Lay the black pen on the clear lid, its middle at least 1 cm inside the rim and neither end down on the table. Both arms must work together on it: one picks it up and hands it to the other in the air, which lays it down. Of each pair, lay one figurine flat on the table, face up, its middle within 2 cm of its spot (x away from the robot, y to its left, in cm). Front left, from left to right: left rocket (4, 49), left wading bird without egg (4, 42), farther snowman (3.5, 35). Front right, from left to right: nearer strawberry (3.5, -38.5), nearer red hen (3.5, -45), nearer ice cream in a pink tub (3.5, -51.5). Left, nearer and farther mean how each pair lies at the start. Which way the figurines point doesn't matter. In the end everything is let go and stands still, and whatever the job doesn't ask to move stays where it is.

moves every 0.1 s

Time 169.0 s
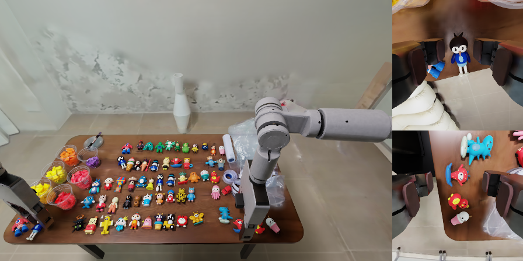C543 R542683322500600500508500600101e623560323 L342694326496599490595500468062e310563266 E500543

L500495500
L500492500
L500471501
L500452501
L500446503
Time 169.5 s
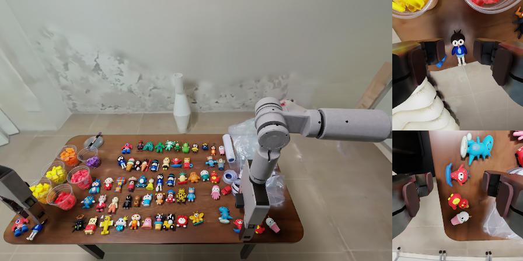C543 R542683322500600500508500600101e623560323 L342679325497599490595500468062e309558265 E500543

L499445503e499469495
L499463504501500500539
L500482504502500500539
L500489501501500500512
L499489500e500502500
